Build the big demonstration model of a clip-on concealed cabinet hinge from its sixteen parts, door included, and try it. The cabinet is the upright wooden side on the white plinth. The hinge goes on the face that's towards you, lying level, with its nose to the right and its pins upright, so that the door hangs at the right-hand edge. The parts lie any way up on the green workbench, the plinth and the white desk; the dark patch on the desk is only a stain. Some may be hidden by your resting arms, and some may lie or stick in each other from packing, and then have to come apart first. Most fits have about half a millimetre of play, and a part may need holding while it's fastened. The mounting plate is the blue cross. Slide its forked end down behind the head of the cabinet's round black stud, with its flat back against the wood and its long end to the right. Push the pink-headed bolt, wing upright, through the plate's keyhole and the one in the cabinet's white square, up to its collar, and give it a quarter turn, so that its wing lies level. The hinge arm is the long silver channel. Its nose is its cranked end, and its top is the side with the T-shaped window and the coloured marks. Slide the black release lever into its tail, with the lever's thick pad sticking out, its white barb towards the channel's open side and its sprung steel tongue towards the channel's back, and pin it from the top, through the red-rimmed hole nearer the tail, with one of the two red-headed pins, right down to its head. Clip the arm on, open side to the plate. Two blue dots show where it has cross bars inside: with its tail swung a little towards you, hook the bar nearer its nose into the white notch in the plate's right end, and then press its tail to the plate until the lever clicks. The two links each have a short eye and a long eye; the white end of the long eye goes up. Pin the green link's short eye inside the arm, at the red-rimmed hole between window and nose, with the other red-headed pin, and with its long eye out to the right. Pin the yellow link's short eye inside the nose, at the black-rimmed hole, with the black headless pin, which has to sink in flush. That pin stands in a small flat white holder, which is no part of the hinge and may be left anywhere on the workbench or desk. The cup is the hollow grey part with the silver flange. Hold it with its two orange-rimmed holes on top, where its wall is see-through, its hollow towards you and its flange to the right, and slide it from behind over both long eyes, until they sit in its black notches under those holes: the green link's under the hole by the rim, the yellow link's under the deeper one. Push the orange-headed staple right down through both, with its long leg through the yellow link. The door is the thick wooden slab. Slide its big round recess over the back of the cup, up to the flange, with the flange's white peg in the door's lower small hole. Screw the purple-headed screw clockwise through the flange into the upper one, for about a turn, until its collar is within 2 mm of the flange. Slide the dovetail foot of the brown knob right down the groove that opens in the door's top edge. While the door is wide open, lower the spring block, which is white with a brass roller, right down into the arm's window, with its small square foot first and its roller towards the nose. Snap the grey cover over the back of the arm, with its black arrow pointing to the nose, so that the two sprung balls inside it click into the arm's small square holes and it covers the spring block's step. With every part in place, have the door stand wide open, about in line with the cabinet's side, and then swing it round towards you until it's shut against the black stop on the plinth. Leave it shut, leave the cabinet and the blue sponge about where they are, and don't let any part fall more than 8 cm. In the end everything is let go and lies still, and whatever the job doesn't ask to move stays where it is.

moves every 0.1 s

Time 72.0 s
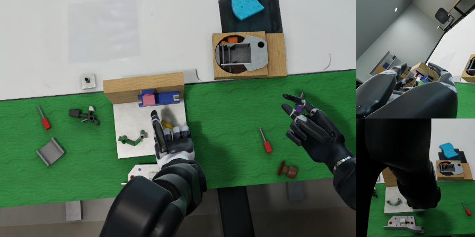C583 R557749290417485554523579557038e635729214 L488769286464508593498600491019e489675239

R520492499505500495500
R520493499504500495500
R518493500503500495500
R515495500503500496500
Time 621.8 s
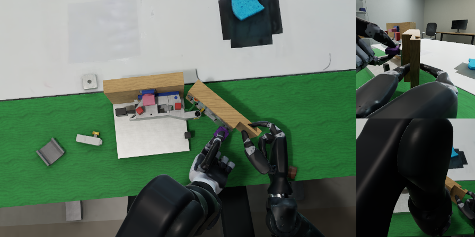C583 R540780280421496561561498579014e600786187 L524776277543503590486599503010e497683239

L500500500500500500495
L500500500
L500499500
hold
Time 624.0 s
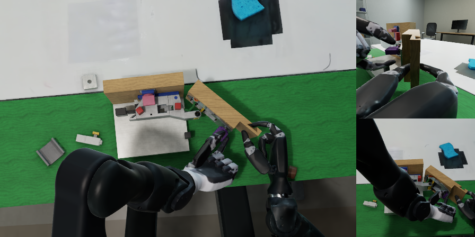C583 R540780280421496561561498579014e600786187 L526776275544511589533590473032e468688251

L496502504489496484500
L497501503489497484500e460523508
L496502503489496485500
L496501504489495484500
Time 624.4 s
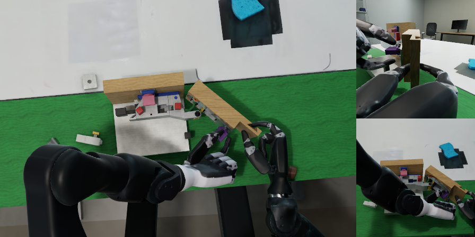C583 R540780280421496561561498579014e600786187 L526775275544515589552576461032e454696253

L497502503489496485500
L496502503489496485500e460534501
L496502503489496485500e457539499
L495503504488495485500
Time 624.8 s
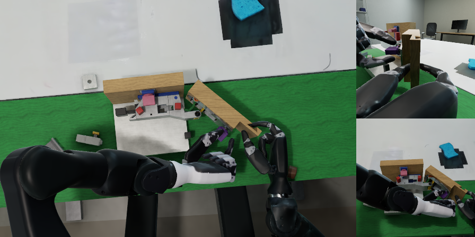C583 R540780280421496561561498579014e600786187 L526775275545519587567558453032e442706254

L495504504487495485500
L496503503487496485500e470538493
L496503503488496486500e469542491
L495504504487494486500
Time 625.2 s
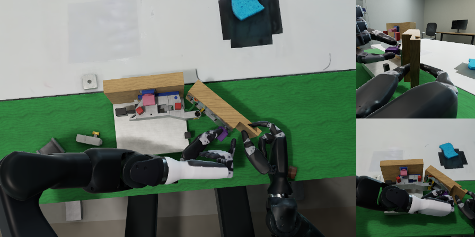C583 R540780280421496561561498579014e600786187 L527774275546525585578535448032e432719251

L495505503487495486500
L497503502487496486500e480539487
L496504503487496487500e480542485
L495504503486495486500
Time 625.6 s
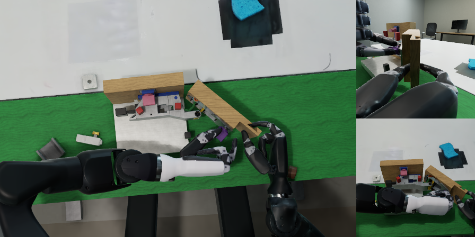C583 R540780280421496561561498579014e600786187 L527774275548530582584511447032e426732248

L495506502486495487500
L496505502487496487500
L496505502487497487500e490540481
L497506502487497488500e491543478
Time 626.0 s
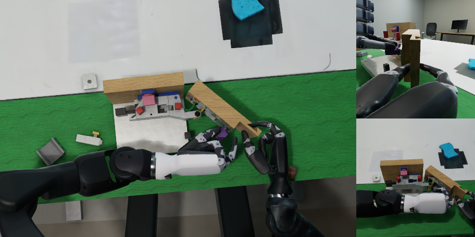C583 R540780280421496561561498579014e600786187 L526773276552534578585486450032e423743243

L496507502485496487500
L496507501485497486500
L497507501486498486500e501536480
L498508500487499486500e503538478
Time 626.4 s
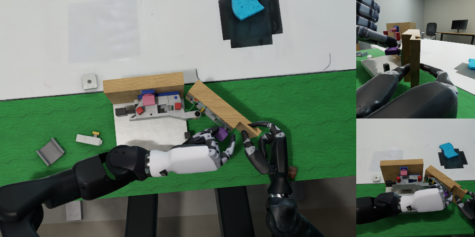C583 R540780280421496561561498579014e600786187 L525772277557537573581462456032e422755236

L498509500485499486500
L498509500485499486500
L499509499486500487500e509533478
L500509498487500487500e512536475
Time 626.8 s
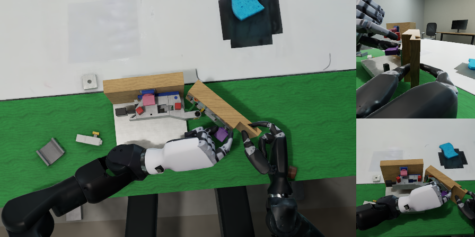C583 R540780280421496561561498579014e600786187 L524772277564537567571439465032e425765230

L500509498485499485500
L500509497485500485500
L501509496491501492500
L502509496496501499500e505510492
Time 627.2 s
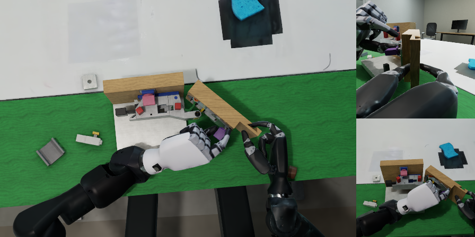C583 R540780280421496561561498579014e600786187 L524772278570534563560424474032e428773225

L503509496e503506494
L503508496
L502508496
L503508495
L503508495
L503508496
L502508496
L503508495
L503508496
L502508496
L502508496
L503508495
L503508495
L503508496
L503508496
L502508496
L503508495
L503508496
L502508496
L503508495
L503508495
L503508496
L502508496
L500507497
L498505498
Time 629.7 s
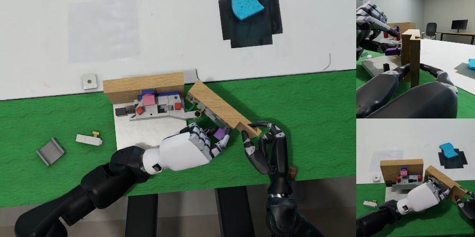C583 R540780280421496561561498579014e600786187 L524772278570535562560424475032e428774224

L497505498
L499508497e502507493
L500510497e504509492
L500509498
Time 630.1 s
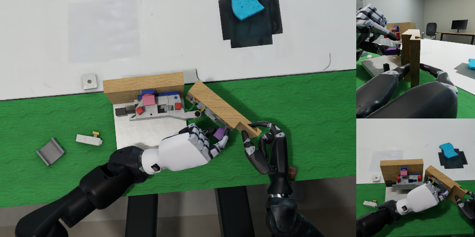C583 R540780280421496561561498579014e600786187 L523774277570536562561425475032e429776222

L502507497
L502505498
L501503499
L500503499
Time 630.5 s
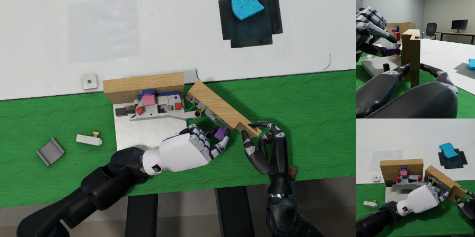C583 R540780280421496561561498579014e600786187 L524774277570536562561425475032e429776222

L500503499
L500502499
L500503499
L500502499
L500503499
L500503499
L500502499
L500502499
L500502499
L500503499
L500503500
L500503499
L500502499
L500502499
L500502499
L500503500
L499503500
L500502499
L500502499
L500502499
L500503500
L500503500
L499502499500500500464
L499502498500500500464
L499501498500500500490
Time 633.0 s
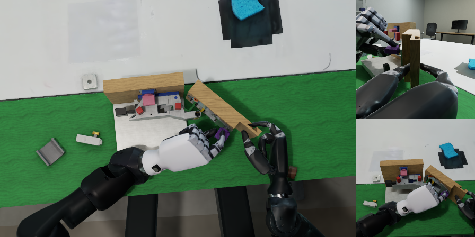C583 R540780280421496561561499579014e600786187 L523775277570536562561425476014e429777221

L500502498500501500490
L500502498500501500491
L500502498
L500502498
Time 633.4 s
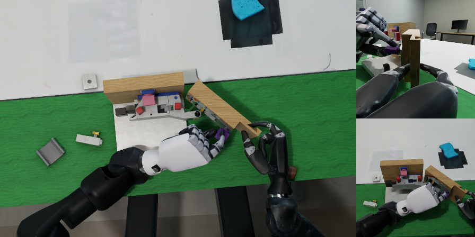C583 R540780280421496561561499579014e600786187 L523775277570536562561424475014e429776221

L500502498
L500501498
L500501498
L500502498
L501502498
L500502498
L500502498
L500502498
L500502498
L500502498
L500502498
L500501498
L500501498
L500502498
L501502498
L501502498
L500502498
L500502498
L500502498
L500502498
L500502498
L501502498
L501502498
L501502499
L501501500505500507491
L501501501509500513491
L502500501511501515491
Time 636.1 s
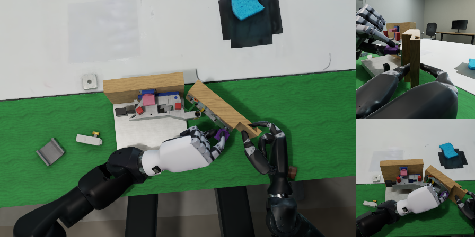C583 R540780280421496561561499579014e600786187 L523775277566537565567433469014e427774223

L502500503512501516491
L501500503512500516491
L501501502512500516491e494487509
L501502500512500516500e494488508
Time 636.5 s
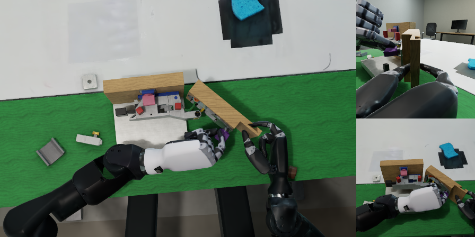C583 R540780280421496561561499579014e600786187 L523774278559538572579454459000e424768227

L501502500512500516500
L501501500512501516500
L501501501511501516500
L500501501512500516500
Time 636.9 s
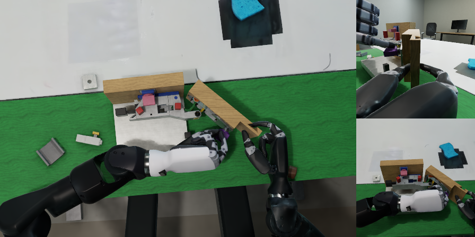C583 R540780280421496561561499579014e600786187 L524774277551536578586478453000e422763231

L500501501512500516500
L500501501512500516500
L499501501512500516500
L499501501512499516500
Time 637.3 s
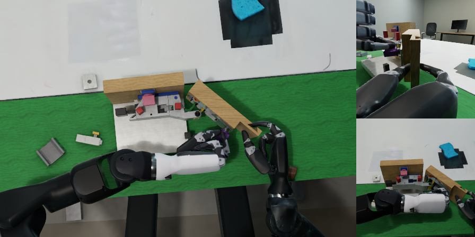C583 R540780280421496561561499579014e600786187 L525774277544532584588504452000e421756235

L499501502512499516500
L499501502512500516500
L499501502513500516500e504468518
L498502502513499516500e506464520
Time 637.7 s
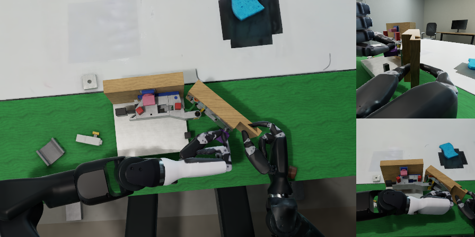C583 R540780280421496561561499579014e600786187 L525773277538526589585528455000e423748240

L498501502513500517500
L498502503513500518500
L498503503513500518500
L497504503512499517500e517464518
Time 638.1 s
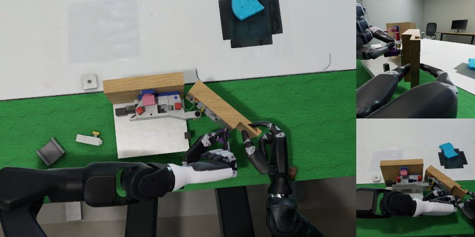C583 R540780280421496561561499579014e600786187 L526772276534517592577552462000e427738246

L497505503512499517500e520461518
L496505504513499519500
L495506504513499519500
L495507505513499519500
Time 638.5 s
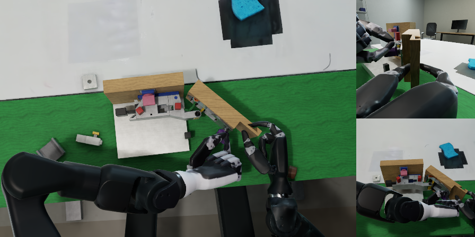C583 R540780280421496561561499579014e600786187 L527772276532507595566571473000e436724252

L494507505513499519500e543449513
L493507505513499520500
L492507506514499521500
L491507506514498520500e554461501
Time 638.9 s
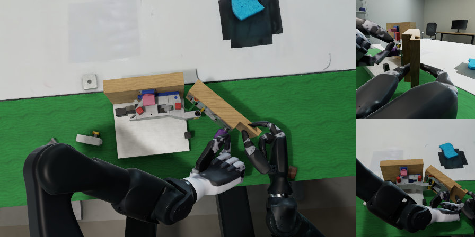C583 R540780280421496561561498579014e600786187 L528772276531496595551585487000e453709255

L491507506514498520500e557464497
L490507506514498521500
L490506507513498521500
L489506507513498521500e555479486
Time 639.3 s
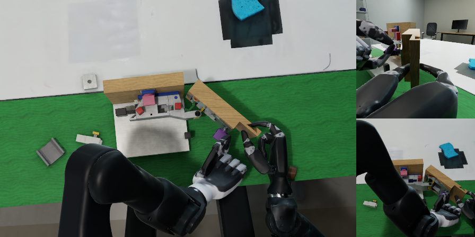C583 R540780280421496561561499579014e599786187 L528773275533487594532595502000e473699253

L489505507514498520500e558483482
L491502507515498519500
L493500507515498518500
L493500507515498518500e553496474
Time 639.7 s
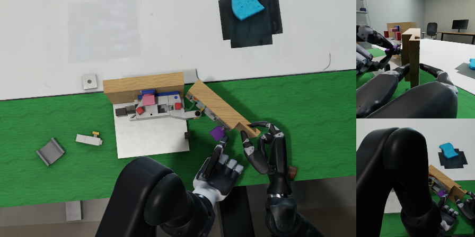C583 R540780280421496561561499580014e599786187 L527774275536479591511598519000e492696246

L493500507515498519500e554498471
L493499507510498513500
L492498507505498507500
L491497508502498502500
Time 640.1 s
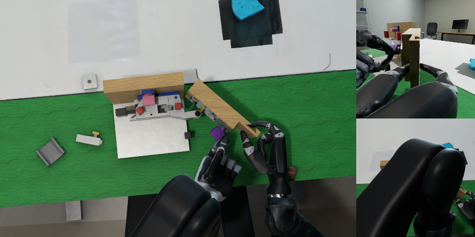C583 R539780280421496561561499580014e599786187 L527776275539475589499596527000e503696240

L491497508502497502500
L492497507502497501500
L492497507502497501500
L492497508502497501500
L492496508502497501500
L494496505502497501500
L496496503502497501500
L497496502502497501500e512495490
